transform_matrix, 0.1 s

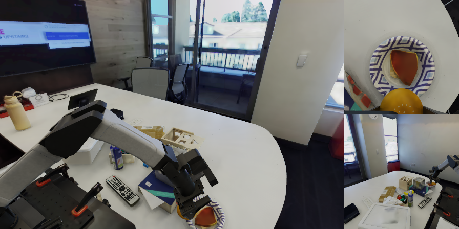R 348 -388 92, 30 -33 -89, -73 -68 1, 68. Camera -14 -529 654, 79 43 -44, 48 -88 0
matrix: 0.610 -0.732 0.302 0.348 -0.653 -0.681 -0.332 -0.388 0.449 0.006 -0.894 0.092; gripper: 0.068

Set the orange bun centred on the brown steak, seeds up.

matrix: 0.587 -0.749 0.308 0.350 -0.662 -0.663 -0.350 -0.396 0.466 0.001 -0.885 0.096; gripper: 0.062
